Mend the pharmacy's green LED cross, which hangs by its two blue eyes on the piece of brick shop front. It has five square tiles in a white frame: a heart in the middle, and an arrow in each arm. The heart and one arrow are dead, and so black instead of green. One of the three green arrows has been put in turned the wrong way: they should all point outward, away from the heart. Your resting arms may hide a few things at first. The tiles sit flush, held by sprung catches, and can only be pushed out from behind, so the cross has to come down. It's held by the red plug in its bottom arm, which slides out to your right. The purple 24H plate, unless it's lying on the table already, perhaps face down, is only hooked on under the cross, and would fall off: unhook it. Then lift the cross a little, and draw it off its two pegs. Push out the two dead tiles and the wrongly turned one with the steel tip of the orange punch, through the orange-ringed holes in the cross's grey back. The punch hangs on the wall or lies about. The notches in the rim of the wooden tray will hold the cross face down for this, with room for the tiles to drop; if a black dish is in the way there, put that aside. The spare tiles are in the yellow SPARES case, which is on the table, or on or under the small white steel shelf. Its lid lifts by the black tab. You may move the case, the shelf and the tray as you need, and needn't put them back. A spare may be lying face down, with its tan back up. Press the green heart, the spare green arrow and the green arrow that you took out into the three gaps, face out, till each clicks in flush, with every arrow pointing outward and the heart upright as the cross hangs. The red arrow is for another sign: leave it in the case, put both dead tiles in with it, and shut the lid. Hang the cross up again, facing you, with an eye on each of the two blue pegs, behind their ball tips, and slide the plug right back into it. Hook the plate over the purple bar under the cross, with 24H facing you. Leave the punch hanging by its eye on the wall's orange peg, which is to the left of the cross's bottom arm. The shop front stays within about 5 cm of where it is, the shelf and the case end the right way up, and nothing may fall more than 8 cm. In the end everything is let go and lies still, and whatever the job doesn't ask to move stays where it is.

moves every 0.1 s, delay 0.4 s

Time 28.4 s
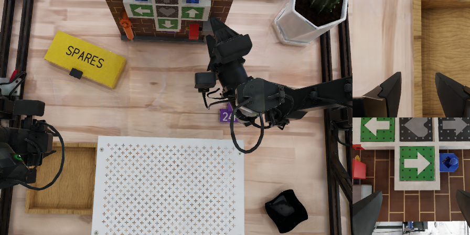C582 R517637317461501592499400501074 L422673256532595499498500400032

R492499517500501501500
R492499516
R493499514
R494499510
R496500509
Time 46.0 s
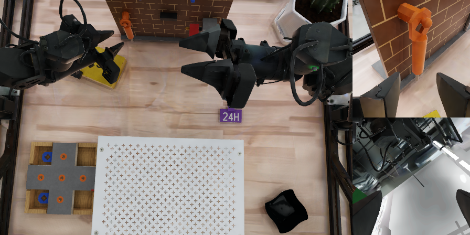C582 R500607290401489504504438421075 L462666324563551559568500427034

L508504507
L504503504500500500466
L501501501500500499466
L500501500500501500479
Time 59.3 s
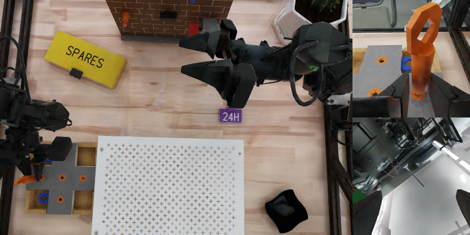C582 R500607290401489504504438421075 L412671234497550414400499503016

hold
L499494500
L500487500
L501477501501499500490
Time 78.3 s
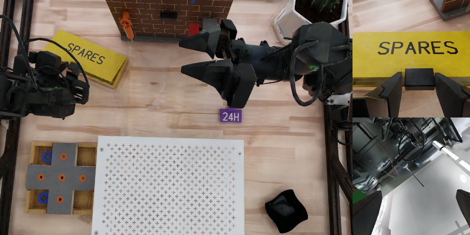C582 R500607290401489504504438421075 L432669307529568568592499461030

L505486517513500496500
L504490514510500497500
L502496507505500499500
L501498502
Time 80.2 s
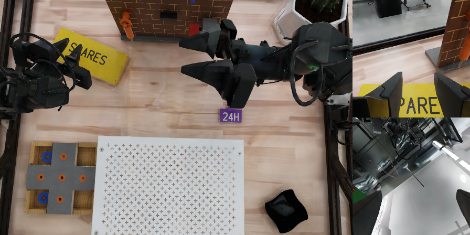C582 R500607290401489504504438421075 L435660316535545582592499461029

L489526478497495503500
L493518488499496502500
L498508495
L499502498
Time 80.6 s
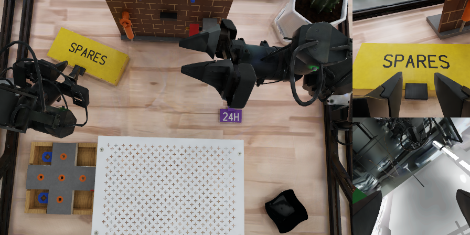C582 R500607290401489504504438421075 L430672303529557577594499466029

hold
hold
hold
L501506502499500500490
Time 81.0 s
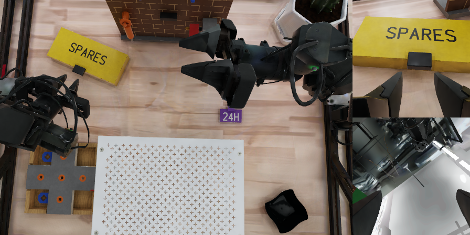C582 R500607290401489504504438421075 L429676300525558577595500469029

L503510503
L504514505499500500481
L504515507500500500486
L503513509500500500492
L504511510
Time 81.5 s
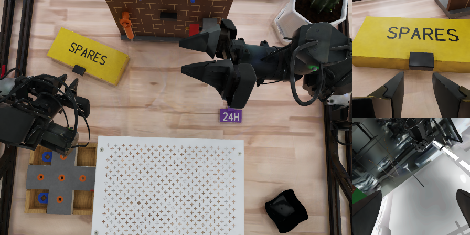C582 R500607290401489504504438421075 L429678300525559577595500469021

L503504509
L502498507
L501489504
L500484502
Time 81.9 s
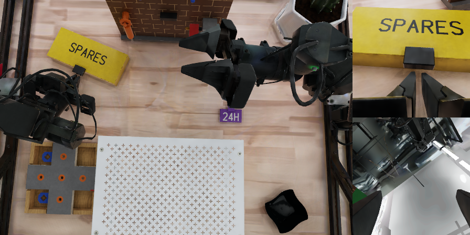C582 R500607290401489504504438421075 L431683303525559576595499469003

L502477503
L502474505
L504472508
L505472511
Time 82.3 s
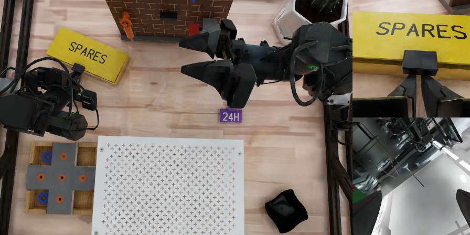C582 R500607290401489504504438421075 L431680305525560576595500469003

L506473516
L507474518
L508478521
L509481523
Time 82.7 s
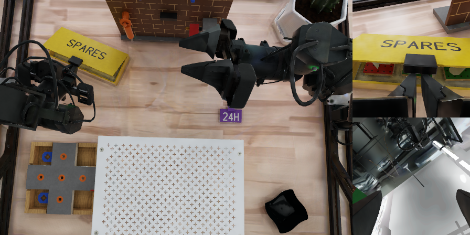C582 R500607290401489504504438421075 L433670308525560576595500469003

L510485525501499500500
L510487525
L510492523
L509494521
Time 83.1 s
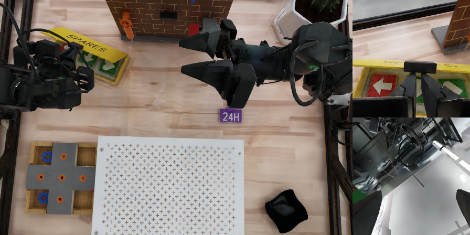C582 R500607290401489504504438421075 L436661316525560576595500469003

L508497517
L507499516
L506500513
L504500511
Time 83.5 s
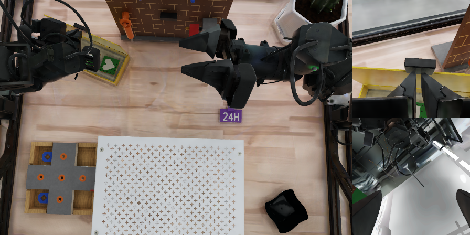C582 R500607290401489504504438421075 L440658325524560576595500469003

L503500505
L502499502
hold
hold
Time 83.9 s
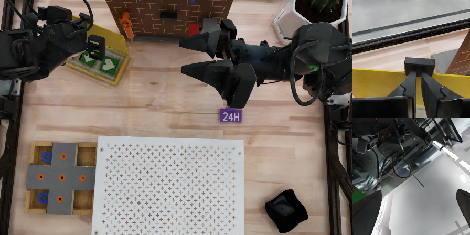C582 R500607290401489504504438421075 L442658330524560576595500470003

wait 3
L499496495
L496493490
L494486480501502501500
L492481472500504503500
L494485471501514511540
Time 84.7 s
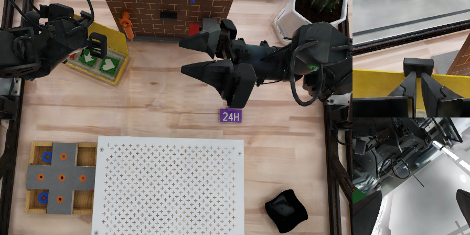C582 R500607290401489504504438421075 L442658331524560576595500469003

L496493473502523519540
L498499475503529525540
L499500474503531525540
L498502473504533525530
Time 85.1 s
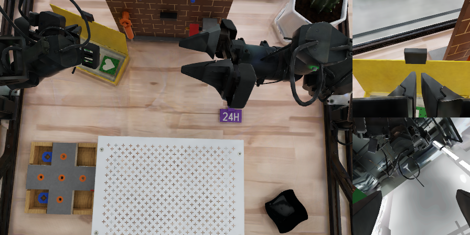C582 R500607290401489504504438421075 L439651321527561575593505463014

L499502473505533524516
L499503473506533524500
L500504472506534523500
L500504472507535522500
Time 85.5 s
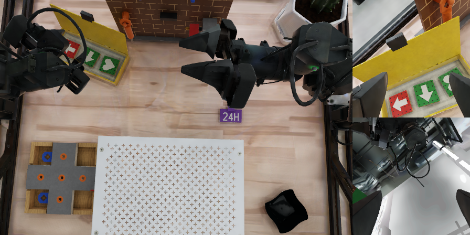C582 R500607290401489504504438421075 L439651311534568564561536429072

L499506471507535521500
L499506470507534520500
L500506470507535520500
L501507470507536519500
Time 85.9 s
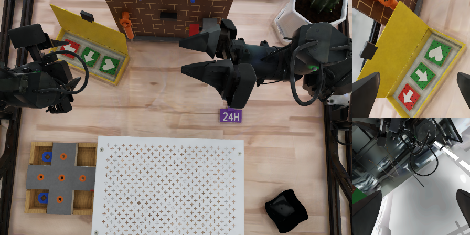C582 R500607290401489504504438421075 L438652300539576553508554416076

L500508470508536518500
L500508469508536517500
L500509469508537516500
L500509469507537515500
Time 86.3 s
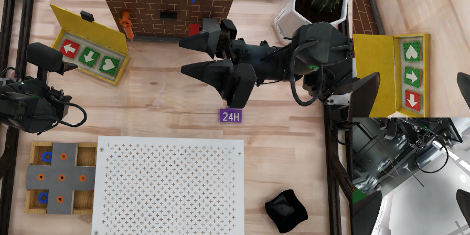C582 R500607290401489504504438421075 L438655289540582541454557431076

L499509469508538515500
L500508469508538514500
L500509469508538513500
L500510469507538513500
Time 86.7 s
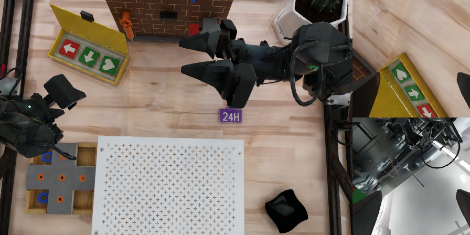C582 R500607290401489504504438421075 L438658277539587530417547471076

L500509469507539512500
L500508469506539511500
L499509468506539511500
L500509468506539510500
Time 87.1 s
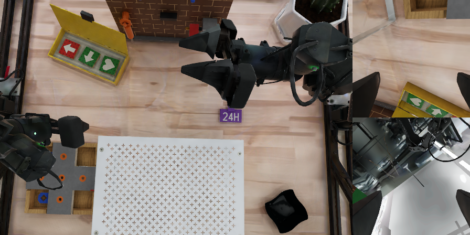C582 R500607290401489504504438421075 L438662264534592519407530523076

L500508469506540509500
L499508469505540509500
L499507469504540509500
L499507471503538508500
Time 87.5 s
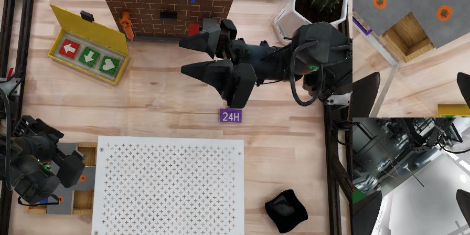C582 R500607290401489504504438421075 L438665252527596510429513570076

L499505473503536506500
L499504481502526504500
L500502488501516503500
L500501495501507502500
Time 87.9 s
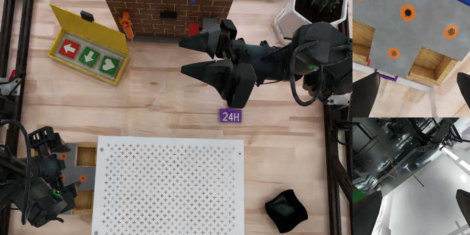C582 R500607290401489504504438421075 L438668240518598503476502597076

L500500498
hold
hold
hold
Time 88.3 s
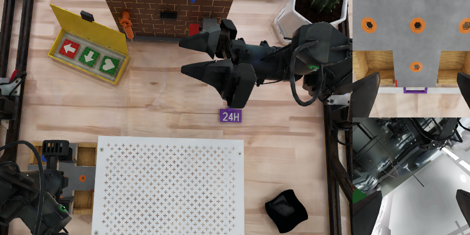C582 R500607290401489504504438421075 L437670234514599501502499600076

hold
L501504500
L501509500
L501516501
L502519501500499500500
L502519501
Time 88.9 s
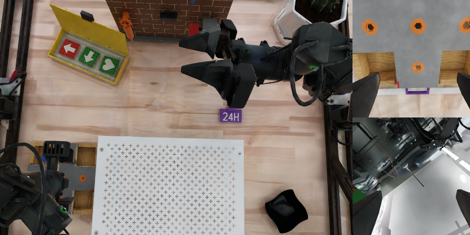C582 R500607290401489504504438421075 L437670234514599501502499600076

L502516500
L501513501
L502510501
L501505500500500500460
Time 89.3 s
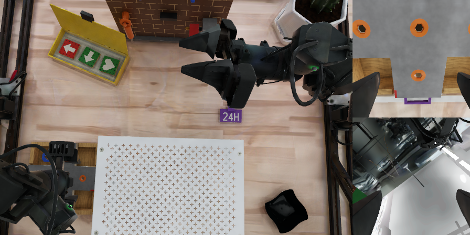C582 R500607290401489504504438421075 L438677234514599501502499600076

L500503500500500500460
L500501500500500500460
L499500501500500500460
L499501501500500500460
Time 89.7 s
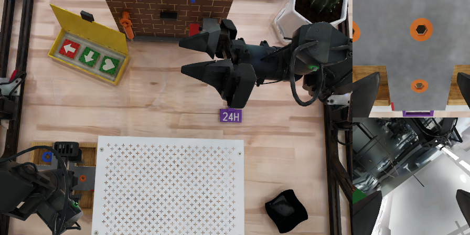C582 R500607290401489504504438421075 L439681234514599501501499600064

L499501501500500500460
hold
hold
hold
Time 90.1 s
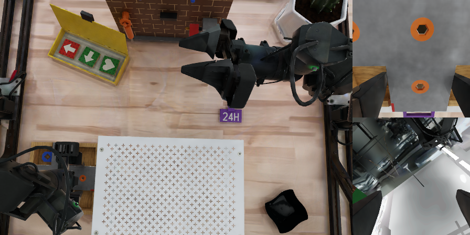C582 R500607290401489504504438421075 L439681234514599500501499600061

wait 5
R498502499495500500500 L499494500
R496506499490499500500 L499488501
R490514496478498500500 L499473503497499498490
R486520495468497500500 L497462507495499496490
R483524494461496500500 L495454515490497491490
R482525495459496500500 L494450521487495487490
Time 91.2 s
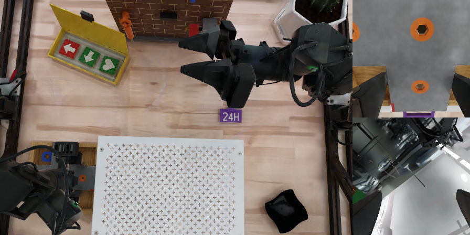C582 R499608290401489505504433426075 L438679234514599501501499600061

R480525494458496500500 L495449525485495485490
R480524494458497501500 L498448525485495484490
R482524494460498501500 L503448525485495481490
R483523494463498501500 L507448527486494480490
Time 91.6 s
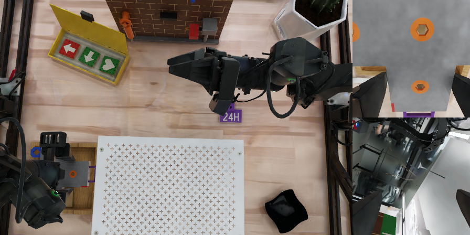C582 R493617289401491506506406466075 L437662240524596490497511599061

R488516497473498501500 L513449527487495477490
R492510497482499501500 L517449527488495474490
R496503498493500501500 L523452527489494471490
L527455527491494470490
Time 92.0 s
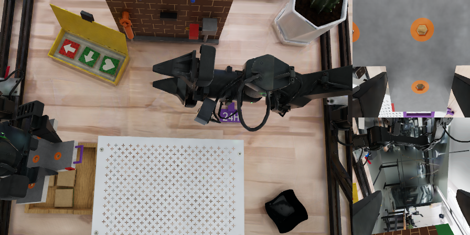C582 R486628286401494509508403521075 L438642250547584474494533594061

L532460526494494469490
L533465524496494468490
L534473520499494468490
L534479519501494469490
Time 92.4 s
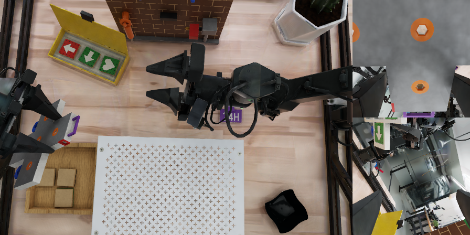C582 R484630286401494510509407536075 L447623261576556467502549587061

L532486515503494472490
L529491515503493474490
L523494510503495479490
L516497507503496485490
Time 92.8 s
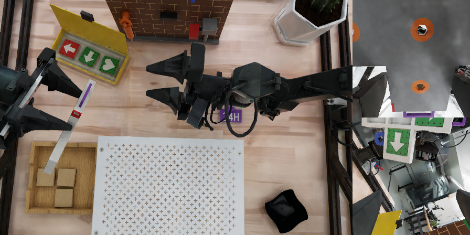C582 R484630286401494510509407535075 L462613269595517472517547586061

L508498503502498493490
L502499501
L499496500
L500497500
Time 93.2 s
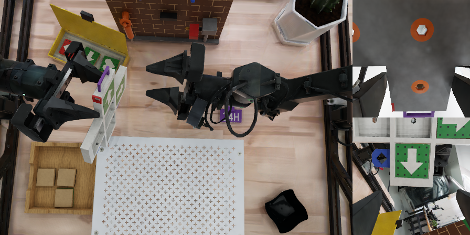C582 R483630286401494510509407535075 L471611273597491479523539589061

L500497500
L500497500
hold
hold
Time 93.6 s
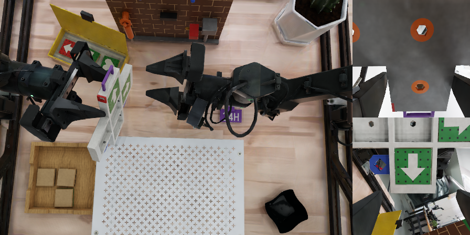C582 R483630286401494510509407535075 L472611273597490480522538590061

hold
hold
R496500501
R491501500500499501500
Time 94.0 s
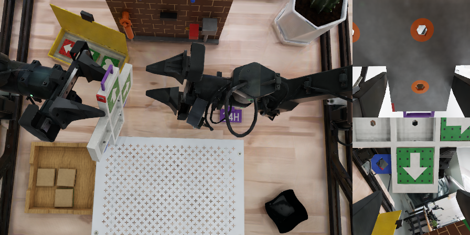C582 R483630286401494510509407535075 L472611273597489480523538590061

R485500501500498502500
R482501500
R483499501500499501500
R485499501
R487500501
R489500501
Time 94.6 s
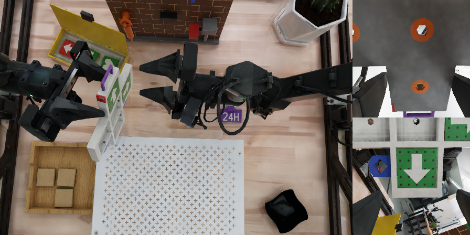C582 R478630286401492508510407535075 L472611273597489480523538590061

R494500501500500500460
R498501500500500500460
R500501499500500500460
R500502499500500500460
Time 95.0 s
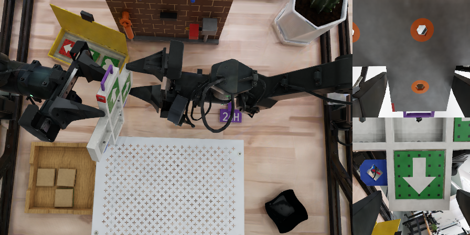C582 R473630287401491508511407536075 L472611273597489480523538590061

R500500501500500500460
R500501500500500500460
hold
hold
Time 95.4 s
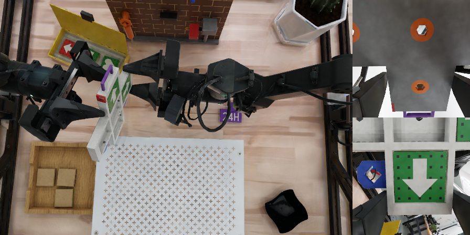C582 R472630287401491508511407536060 L472611273597489480523538590061

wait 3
L500499501500500499516
L500500501500500500516
L500500501500500500514
R500498499
R500498500
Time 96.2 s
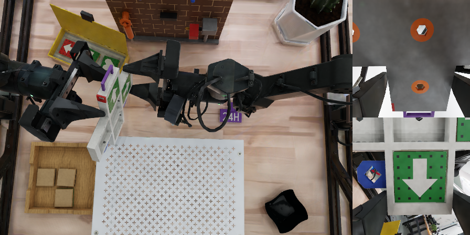C582 R473630287401491508511407536060 L472611273597489480523538590061

R500498501
R500498500
L494502502
L488501502
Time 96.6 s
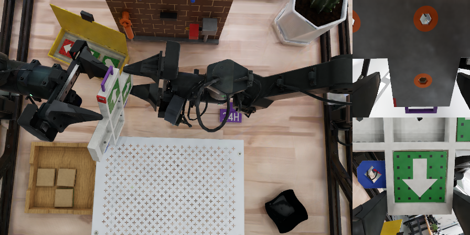C582 R472631287401492508510407536060 L472610274597488480523537590075

L476504504
L468505507500499501500
R504501502496500496490 L467505513499492505500
R509502505492499493490 L469501519498486507500
R517509509485500486490 L466496533496478510500
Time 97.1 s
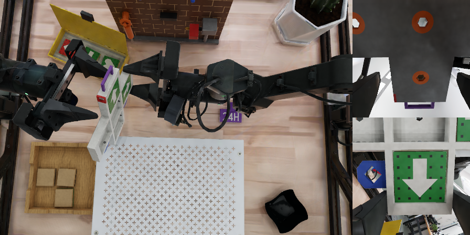C582 R472631287401492508511407536060 L467611275597488480523537590075

R523518512480501480490 L463493544495472513500
R526524512477503477490 L462492551495470515500
R526528512476505476490 L462492554495470515500
R525530510477507477490 L467490547496475512500
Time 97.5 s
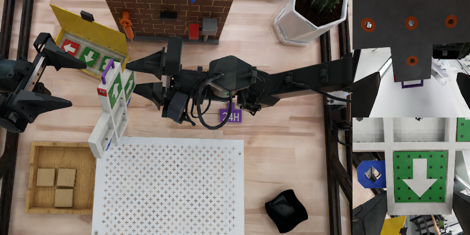C582 R476632289400501508503411545060 L454611283600496497504541591075

R524531508477508478490 L471491540496477510500
R524533505478510477490 L480494527497485507500
R524533504479511477490 L487495517498490504500
R524532502480514477490 L495498506499496502500
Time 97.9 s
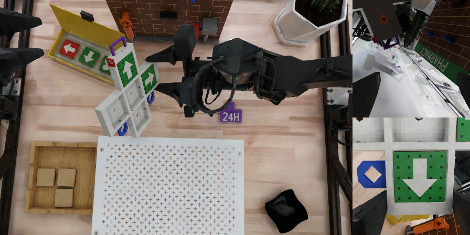C582 R487642293407535510482433572060 L439606304592515536461543581075

R523532500481515478490 L499499502
R523534497482517477490
R523534496484518477490
R522533493485519477490
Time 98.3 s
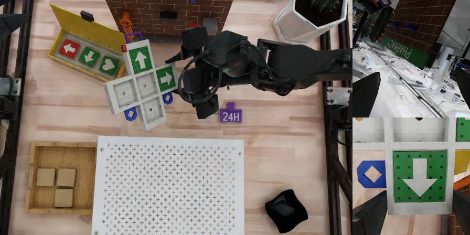C582 R497654295424564509480464591060 L433605312583523550445542572075

R521533491486520477490
R521531489489521477490
R521530487491521477490
R516524489494516482490
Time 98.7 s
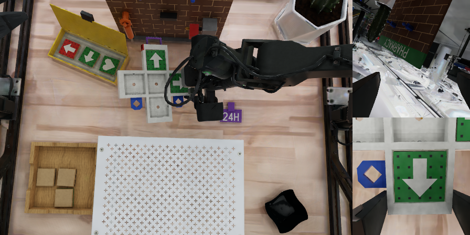C582 R506666293450586507498490599060 L434605312583523550445542572075

R510515493496511489490
R505507497498505495490
R502503498499502498490
hold
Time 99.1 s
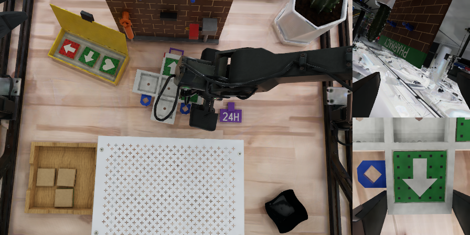C582 R514677288479598505524500597060 L434605312583523550445542572075

hold
hold
hold
hold
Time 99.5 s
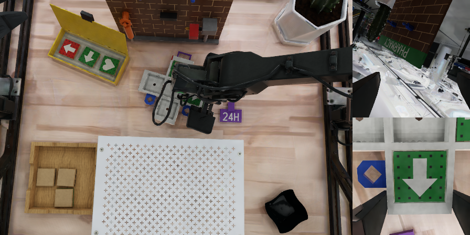C582 R515679287483598505528500596060 L434605312583523550445542572075

hold
R501505500
R501509500
R500513500
R499515500
R499513500
R500510501
R500505500501500500516
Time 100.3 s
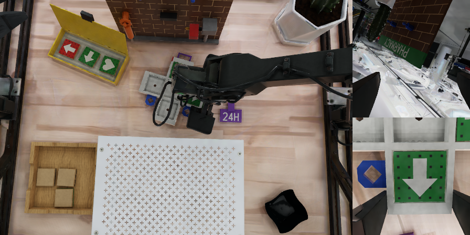C582 R515682287483599505528500596060 L434605312583523550445542572075

R500502500501500500516
R501501500500500499514
hold
hold
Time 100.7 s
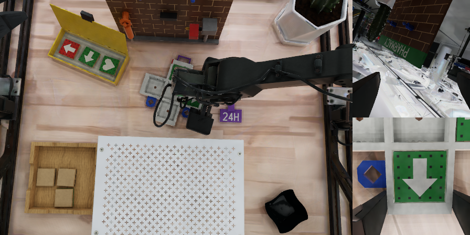C582 R515686287483598505528500596061 L434605312583523550445542572075

hold
hold
hold
hold
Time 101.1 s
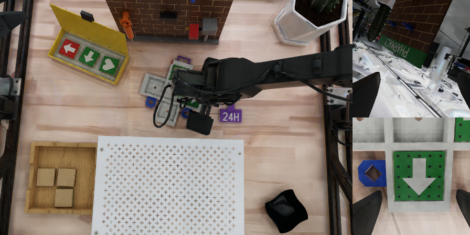C582 R515686287484599505528500596075 L434605312583523550445542572075

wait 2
R501496499 L500507500498500502478
R502491499 L500514501496500505478
R503479499 L501530502491498511485
R505471499 L503544503487498517500
R508463500500499503500 L503557504484497522500
R511458502500499506500 L502564505482496525500
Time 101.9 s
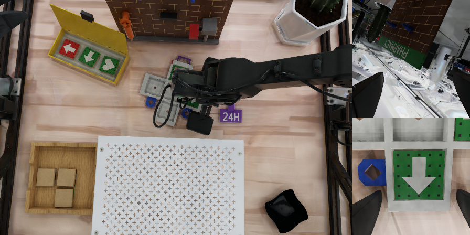C582 R516685287484599505528500596075 L434607312583527550444542571056

R514457496500499512500 L503569505482496528500
R516457489500498517500 L502568505482496528500
R517463487500498516500 L503569505483496529500
R518468490500498512500 L503568505484496529500
